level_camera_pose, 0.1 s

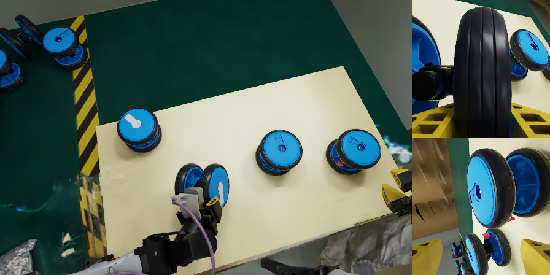R 549 786 163, -30 43 85, 13 90 -41, 66. L 9 766 101, 40 50 77, 86 -48 -14, 33. Camera 956, 0 93 36, 100 0 0
R637697291470543585513590459066 L502692275540550577586452486033

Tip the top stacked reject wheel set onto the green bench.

R637697291470543585513590459067 L500698276522551583597482485000
